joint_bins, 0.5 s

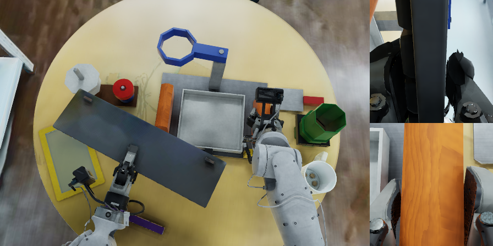R joints -65 -77 64 -84 -75 21 44, 570 -162 73, 77 3 -63, 5 -100 1, 44. L joints 112 -63 -62 -115 -7 -13 29, 367 179 176, 99 -11 -3, 3 -4 100, 22. Camera 221 22 918, 31 5 -95, 16 -99 0

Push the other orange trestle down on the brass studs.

128 127 128 134 129 127 123 0 128 128 128 128 128 128 128 0
